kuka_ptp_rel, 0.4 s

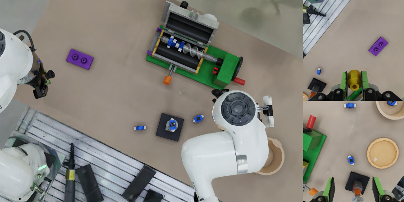R joints 20 -10 14 -113 -5 103 95, 437 -145 260, 8 -12 -99, -86 -51 -1, 59. L joints 0 -44 -6 -129 -5 85 -139, 303 356 344, 0 0 -100, 72 70 0, 23. Camera 275 16 1325, 10 5 -99, 44 -90 0

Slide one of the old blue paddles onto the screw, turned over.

R: PTP_REL {A1 -3.04, A2 1.75, A3 -7.18, A4 -1.14, A5 8.57, A6 2.11, A7 -12.43}
R: GRIP(58.3)
L: GRIP(0.0)
